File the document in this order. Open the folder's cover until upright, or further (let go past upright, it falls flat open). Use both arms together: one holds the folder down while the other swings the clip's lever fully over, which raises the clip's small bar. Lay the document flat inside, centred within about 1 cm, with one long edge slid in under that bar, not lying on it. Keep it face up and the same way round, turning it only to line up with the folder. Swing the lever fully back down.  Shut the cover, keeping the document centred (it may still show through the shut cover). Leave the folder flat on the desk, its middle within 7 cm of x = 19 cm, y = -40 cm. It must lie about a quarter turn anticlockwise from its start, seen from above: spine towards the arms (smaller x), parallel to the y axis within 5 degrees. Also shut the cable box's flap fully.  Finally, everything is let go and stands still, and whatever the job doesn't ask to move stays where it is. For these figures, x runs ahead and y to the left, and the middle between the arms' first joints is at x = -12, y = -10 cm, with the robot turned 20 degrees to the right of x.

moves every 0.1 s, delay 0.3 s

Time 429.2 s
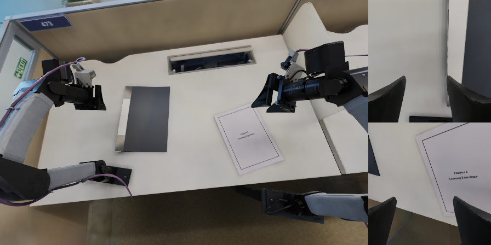C570 R557633308453583531586551493077 L394650324504593537600499492056

R467511503494498511500 L495520499498498500500
R467511502493498511500 L495521499498498500500
R463511506494498512500 L495522501499498501500
R456514507494497514500 L495528500498497500500
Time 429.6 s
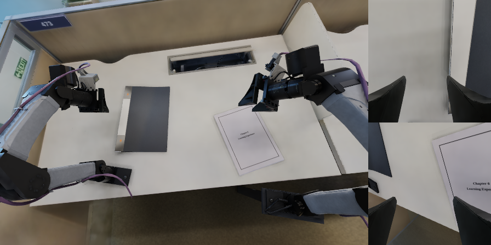C570 R546637312444578528580559494077 L393657324503593536600499493056

R467512501493498511500 L496521498498498500500
R468512501492498511500 L495521498498497500500
R464511505494498512500 L495522500499498501500
R457514507493496513500 L495528500498497501500
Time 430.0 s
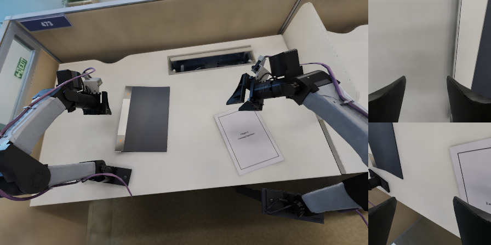C570 R536642315436573525574567493077 L392664323503594534600499495056

R467511501493497510500 L496522498497498501500
R467509502494497510500 L496511498
R464505507496498511500 L496503500
R458510507495497511500 L496501501
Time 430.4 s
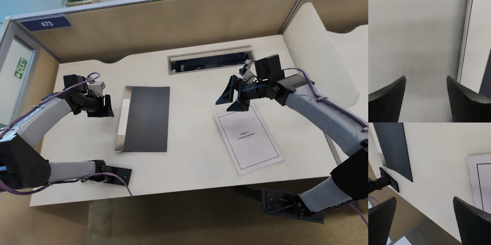C570 R526648318429567520567574491077 L391671323502595532600499497056

R467507503495497509500 L497501501
R467504504496498508500 L497501501
R463502508498498509500 L498501501
R459506508498498509500
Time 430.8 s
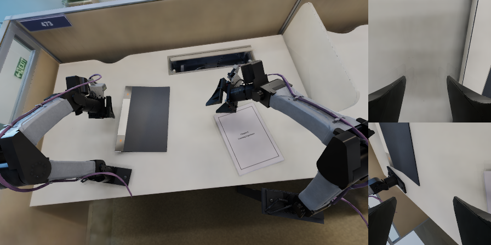C570 R516655320423562517561578489077 L391672323502595532600499497056

R467506503497498507500
R473504502498499505500
R475500504500499504500
R476499505501499504500
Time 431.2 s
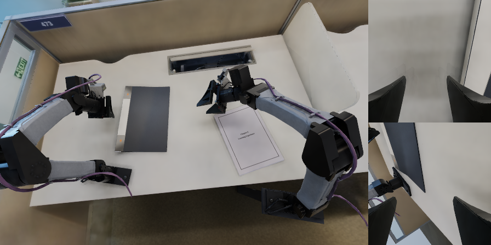C570 R506660321420558515556582488077 L390672324501595532600500498056

R478501504
R481501504
R484499505
R485498506
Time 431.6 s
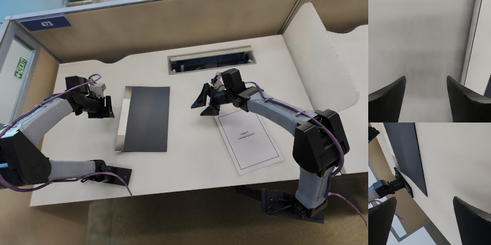C570 R500663321418556513554583487077 L390672324501595532600500498056

R485498506
R485499506
R485499506
R488497506
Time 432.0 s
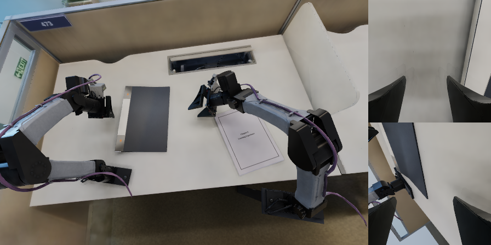C570 R498664321418555513554583487077 L390672324501595532600500498056

R491495507
R492494507
R492493507
R492494506
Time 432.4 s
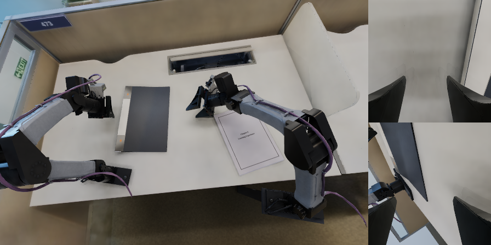C570 R496666321418556512554583487077 L390672324501595532600500498056

R493494506
R494496504
R497498502
R498499501
hold
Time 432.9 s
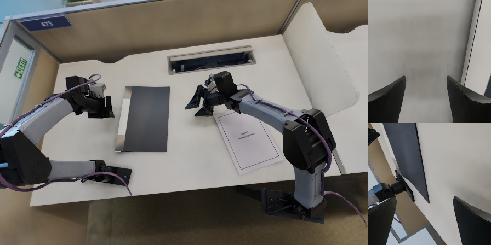C570 R495664322417555514553584488077 L390672324501595532600500498056

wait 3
R499509500 L501510500
R499519500 L503520500
R500527499 L510518497
R501533497497500498500 L517509495
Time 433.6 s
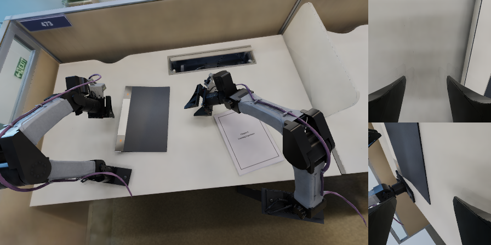C570 R494664323417554515553584489077 L390673324501594534600500498056

R503527494496500498500 L528500499
R504519493496500498500 L537498501
R504511493497500498500 L542497500
R504510493497500498500 L543497500501497499500
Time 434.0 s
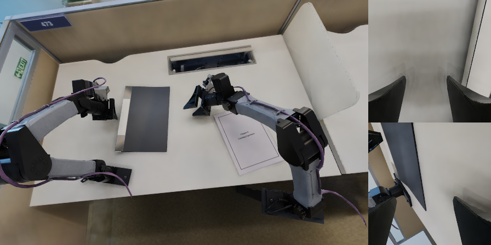C570 R493671325417553515552585490077 L394677323501595531600500497056

R504510493497500498500 L543497501501496499500
R504510493497500498500 L543497501501496499500
R504509493 L541496503501496499500
R504509493 L538493506502497499500
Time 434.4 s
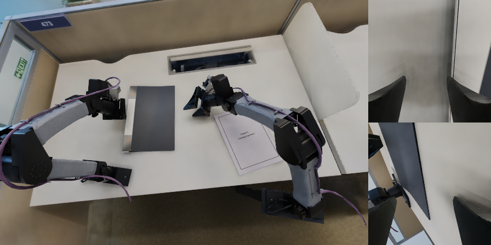C570 R493671325417553515552585490077 L408678322501595531600501496056

R504509494 L532491508503497499500
R504509494 L527491507503497499500
R504509495 L522491506502497500500
R504508495 L520491506
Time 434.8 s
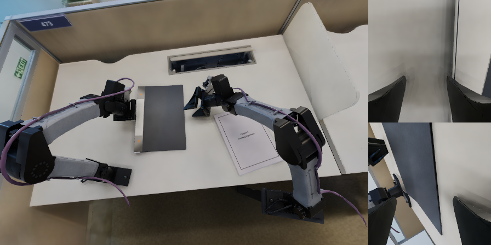C570 R492671324416552515551585490076 L419679321500595531600501496056

R504509495 L518492507
R504509495 L516492507
R504509495 L515492506
R504509495 L515492506
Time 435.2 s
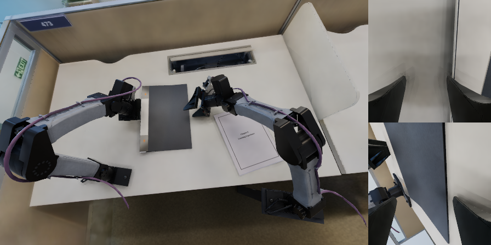C570 R492671324416552515551585490076 L424679321499595531600501499056

R504508495 L514492506
R504508495 L512493506
R504509495 L512493505
R504509495 L512493505502501498500
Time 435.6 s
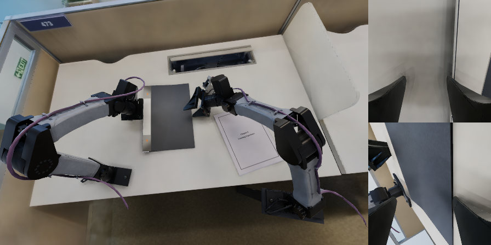C570 R492671324416552515551585490076 L426679322498595531600502500056

R504509495 L512493505502502497500
R504508495 L512493505502502497500
R504508495 L512493505502502497500
R504508495 L512493505502502497500
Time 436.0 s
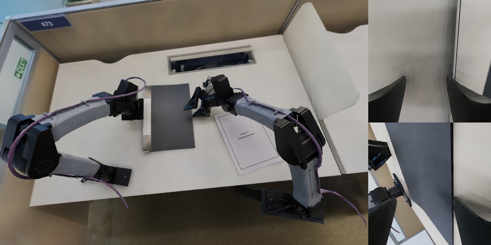C570 R492671324416552515551585490076 L426679322497595531600503500055

R504508495 L511493505502501497500
R504508495 L511494505501501497500
R503508495 L510495504501501497500
R503508495 L508497502500501497500
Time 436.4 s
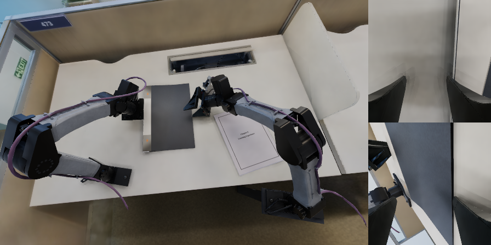C570 R493671324416553515551585489076 L427678322496595532600504500055

R502508495 L507498500500501497500
R502508495 L507498500500500497500
R500503504499501498500 L511498499500496497500
R498497512499503498500 L515497498500492497500
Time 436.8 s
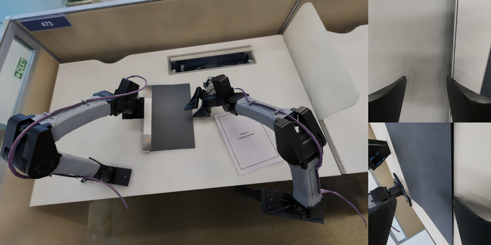C570 R493671324416552515551585489076 L427677323496594533600504499055

R498487513500503500500 L514498498500493496500
R495477511502502504500 L510499498499495496500
R490468508504501510500 L508500498499497496500
R486460506506500516500 L507500498499498496500
R481455501505499519500 L506501498499499497500
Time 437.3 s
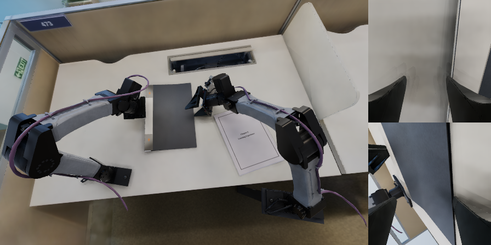C570 R495671325418555515553583485076 L429677323494594534600505505054

R480457492501498518500 L498502499
R474454493500496514500 L492503499
R470453495499493510500 L490503500
R472449499501494508500 L488503499
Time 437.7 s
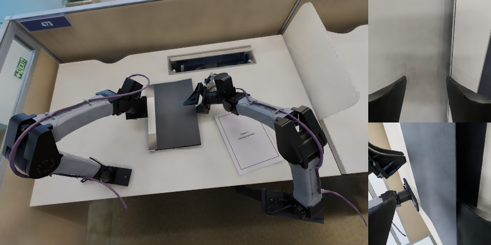C570 R491666329411541521540591491077 L433676323499594533600499506055

R476448502503496508500 L487503499
R484456501502497507500 L488503498
R485456500502498506500 L489503497
R481449499503497507500 L483489482500499502500
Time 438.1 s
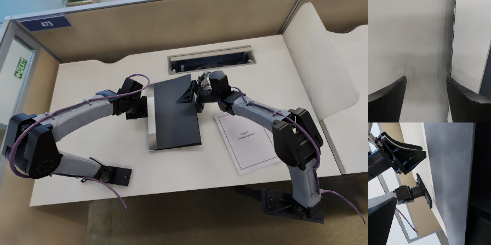C570 R483657328409537518535593490077 L433676323499594533600499506055

R478443498504497507500 L477475466500498502500
R475439497505498508500 L480461455500497502500
R477441498505499507500 L487457458503497503500
R481446501504500507500 L496463464503497503500
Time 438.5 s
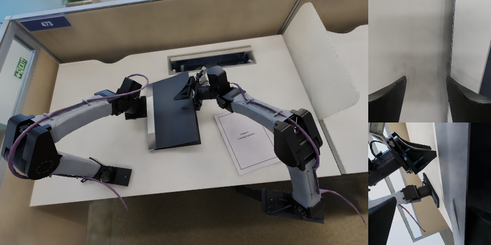C570 R480650327408535516534593489077 L431673319499595531600499506055

R483449502504500507500 L501466473504497504500
R484454503504500506500 L503465481505496504500
R484460503503501505500 L504464483506496503500
R482464503503501505500 L504464483506496503500
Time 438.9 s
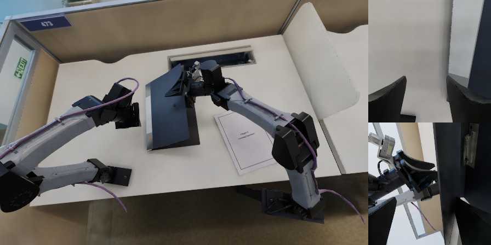C570 R473638326406531515530595491077 L431660304500595530600498506055

R481467502502501504500 L504464484507496503500
R480468502503501506500 L504463485508496502500
R480467502503501507500 L503462486508496501500
R481468502503501507500 L503462488508496500500
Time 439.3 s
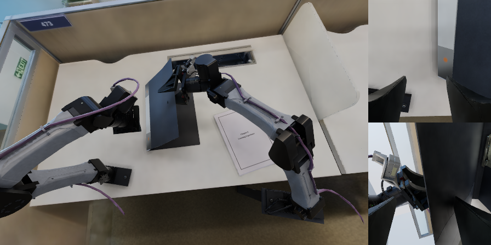C570 R468631325405529515528596491077 L436648296499595530600499505055

R480467502503501509500 L502461491510498497500
R480467501503501511500 L501460493512499495500
R481468501503501511500 L499460494512500494500
R488474501502501508500 L498459496512501493500
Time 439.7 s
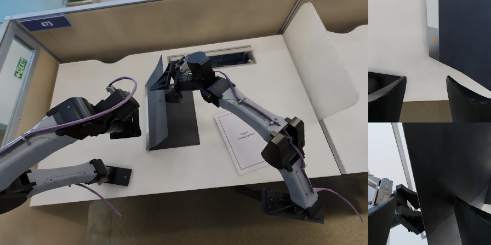C570 R461625325404524515523597493077 L441636289502594533600496505055

R494478502502501506500 L498459497512503492500
R498480503503501505500 L497460497512503493500
R499481503503501504500 L502462497512503493500
R500481503503501504500 L507463499512503493500
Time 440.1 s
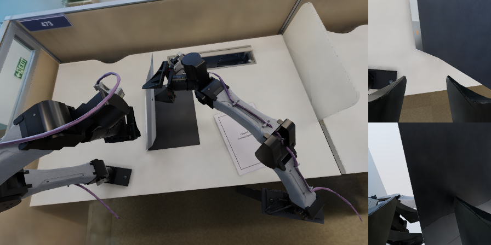C570 R456622325403518515517598493077 L445623285515590541599483500055

R500481503503501504500 L504473502510501496500
R500485502503501503500 L512484506507499500500
R500489502 L521494509504498503500
R500495501 L525498510503498504500
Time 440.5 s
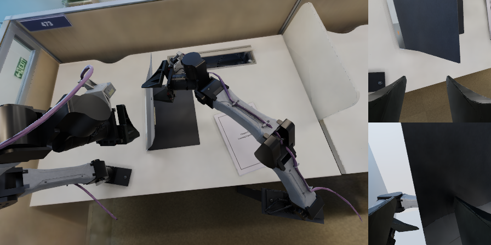C570 R456620325403516516516599494077 L450609282531583547595469492055

R501498501 L527501511503497504500
R501502500 L529499512503497503500
R500502500 L529500513503497502500
R500502500 L519501512503497503500
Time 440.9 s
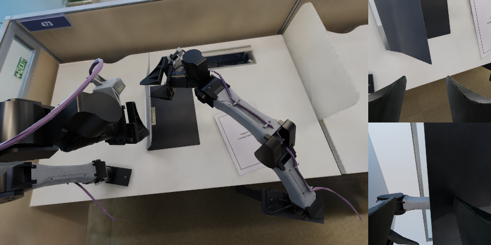C570 R456617326402514517514599496077 L461608282532583546595469491055

R500502500 L515500511503497502500
R500502500 L513498510504498502500
L512500509503498503500
L509502509503498504500
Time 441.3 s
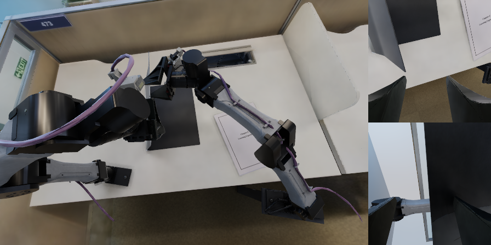C570 R456617326402514517514599496077 L471608284531584545595469492055

L505502509503498504500
L502502508503499504500
L501502507503499504500
L500503507503499504500
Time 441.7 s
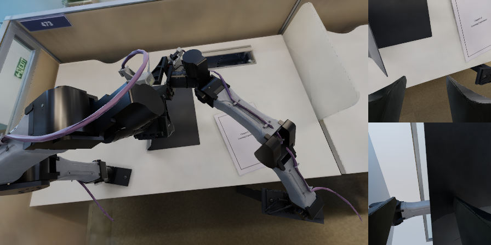C570 R456617326402514517514599496077 L478607285532584544594468493055

L500503507503499505500
L500503507503499505500
L498503506503499504500
L495503506503499504500
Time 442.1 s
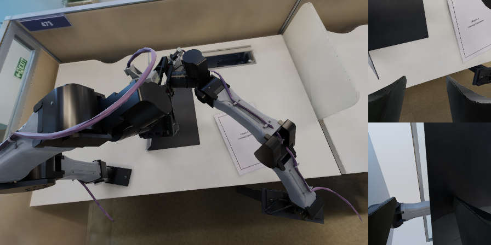C570 R456617326402514517514599496077 L481607285532584544594467493055

L493503506503499504500
L493503506503499504500
L493503506503499504500
L493503506503499504500
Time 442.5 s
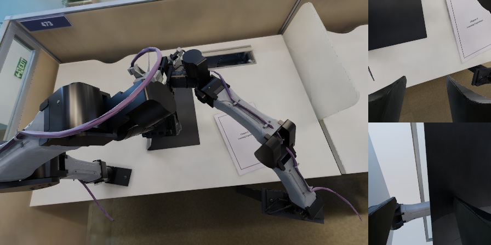C570 R456617326402514517514599496077 L482607285532584544594468493055

L493503506503499504500
L494502506503499504500
L495502505503499503500
L498501504
L499501502
hold
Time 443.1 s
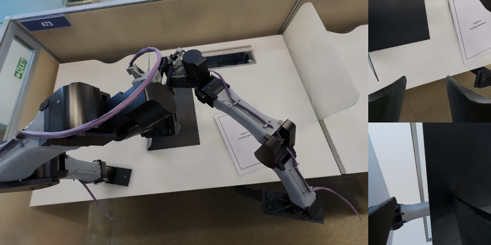C570 R456617326402514517514599496077 L480607286529584546595470494055

hold
hold
hold
L502516501499498504500
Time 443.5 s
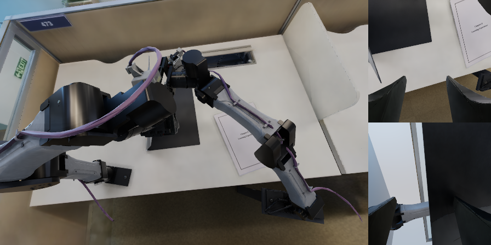C570 R456618326402514517514599496077 L480607287528583547596471493055

L503531503498496508500
L504537503498495510500
L506540504498493510500
L507540504499492509500
L506536504500493508500
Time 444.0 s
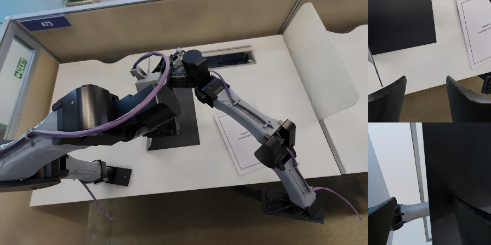C570 R456618326402514517514599496077 L480615288521586547598479495055

L490518501500495505500
L475500498501496501500
L473488498501497498500
R515504501 L470479497503497495500
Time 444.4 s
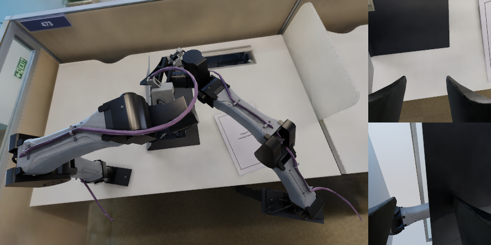C570 R456618326402514517514599496077 L480627289508588546600491501055

R529508503500500499500 L466479497504498496500
R537502502 L465484498504498498500
R539490505503500498500 L467486499503499497500
R535495504503499495500 L467489499502500496500
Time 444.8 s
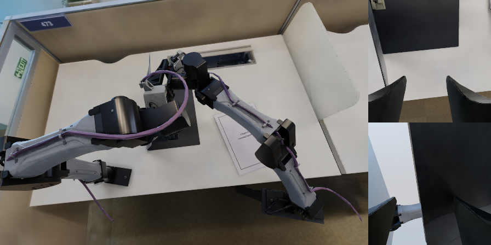C570 R459628325403519516518598491077 L471623287509587548599489501055

R524494500504498496500 L473491499501501496500
R513502497504497495500 L475492498499502496500
R507508497504497492500 L476494498498502496500
R505515499503497490500 L473495496497502495500
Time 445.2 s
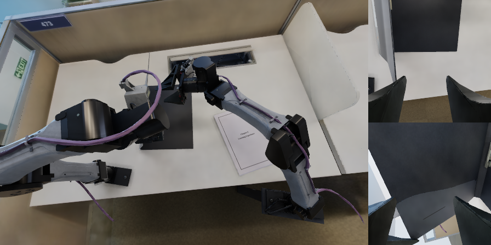C570 R468634328405526518525596489077 L462621286510586550599488501055

R502504503505498495500 L481495496497502495500
R499509508506499495500 L479496495498502496500
R498522509504500491500 L475500494498501498500
R498534510502500488500 L469501494
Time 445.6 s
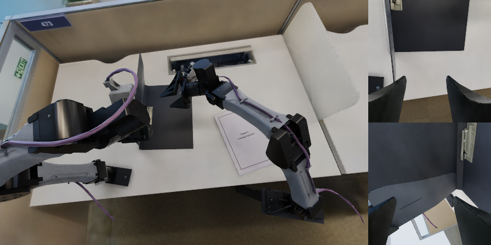C570 R470641325408537514536592487077 L454619286513586549599485500055

R497524508503500492500 L477498495499501497500
R495523507504499493500 L475501494
R494522506504499492500 L470505493
R494525506504499492500 L468506493
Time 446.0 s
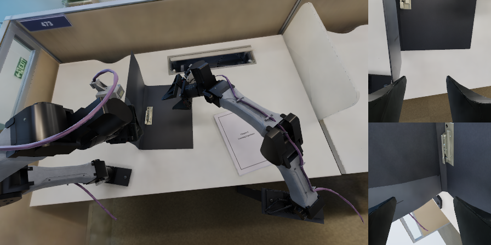C570 R471653327414549513548587485077 L446619286514586549599483500055

R494529505503499493500 L488512502491502497500
R494530505503499494500 L508520511483502496500
R495519505503500496500 L515520509483504497500
R496514504503500499500 L521524507480506495500
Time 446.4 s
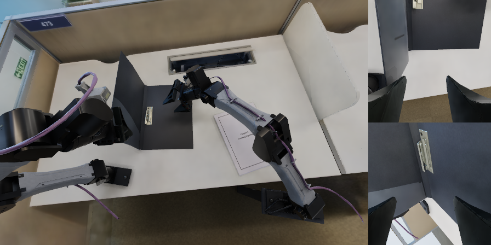C570 R470664327419558512556581485077 L437620286514586548598482502055

R496512504504500501500 L524524509479506492500
R497508504503500502500 L520517506484505492500
R502519499 L517522506485506490500
R505525499 L515525509487505485500
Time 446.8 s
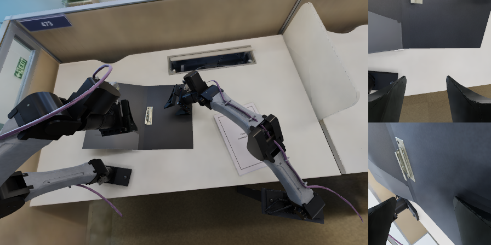C570 R469670329421560513559580488077 L442628293515594532598482506055

R507525497498500497500 L510521506489504488500
R508525497497500495500 L506525503491506485500
R508525498497501495500 L505527507495506480500
R508525498497501495500 L501522503496505482500
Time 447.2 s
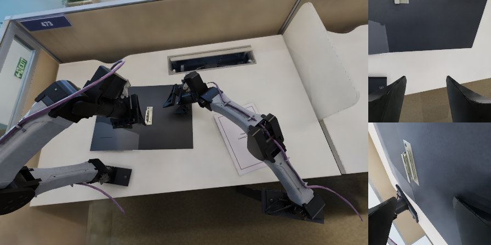C570 R468671329418556514555583491076 L445636298523595520597475508055

R508525497496501495500 L501520501497507480500
R508525497497501494500 L502520506500507476500
R508525498497501494500 L501517503499506479500
R508525498497501494500 L502519501498507479500
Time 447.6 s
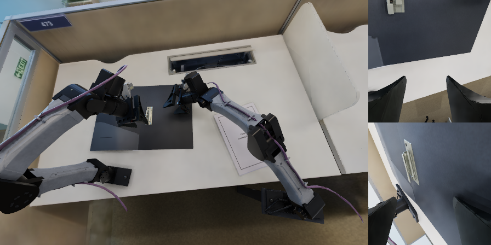C570 R468671329418556514555583491076 L445647303538591516592461507055

R508525498497501495500 L504520505500508477500
R508524498497501495500 L503520503498507479500
R508525498497501494500 L503519499497507481500
R508525498497501494500 L505514500499507481500
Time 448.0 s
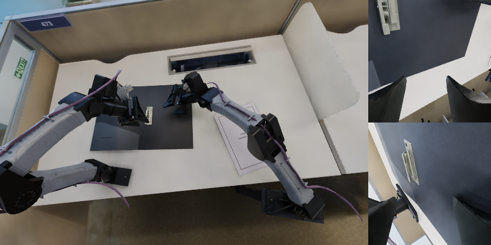C570 R468671329418556514555583491076 L443656308555582518583444504055

R508525498497501494500 L504512500499506482500
R508524498497501495500 L504509497498505484500
R508524498497501495500 L505506497499504486500
R508525498496501494500 L505503497500504487500
